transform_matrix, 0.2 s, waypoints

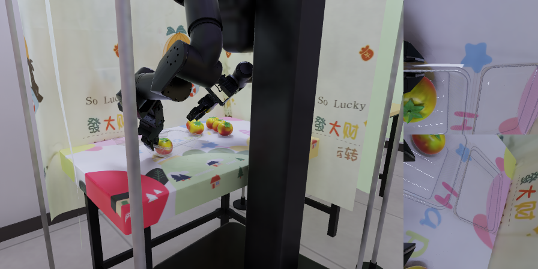R 284 -3 103, 51 49 -71, 52 -83 -20, 98. L 245 227 47, 39 -32 -86, 14 -90 40, 12. Camera -656 837 404, 69 -67 -28, -69 -72 0
right matrix: 0.685 0.518 0.512 0.284 0.265 -0.833 0.486 -0.003 0.678 -0.197 -0.708 0.103; gripper: 0.098
left matrix: 0.909 0.137 0.393 0.245 0.277 -0.905 -0.324 0.227 0.311 0.403 -0.860 0.047; gripper: 0.012

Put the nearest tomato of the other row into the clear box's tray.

right matrix: 0.779 0.303 0.550 0.271 0.137 -0.937 0.322 -0.070 0.612 -0.175 -0.771 0.095
left matrix: 0.909 0.136 0.393 0.245 0.276 -0.905 -0.325 0.227 0.312 0.404 -0.860 0.047; gripper: 0.005
